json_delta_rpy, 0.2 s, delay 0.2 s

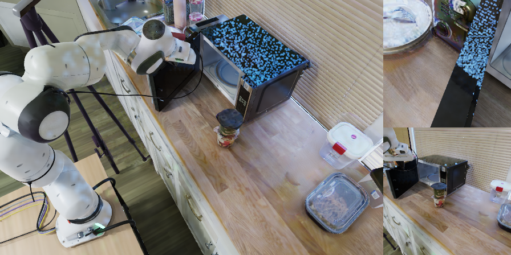R 572 288 236, 39 38 -84, 70 -71 0, 0. Camera 178 -485 983, 30 49 -82, 85 -53 0

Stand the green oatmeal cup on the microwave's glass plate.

{"arm": {"position": {"x": -1.7, "y": 5.4, "z": -0.2}, "rotation": {"roll": 0.4, "pitch": -0.4, "yaw": 0.6}}}
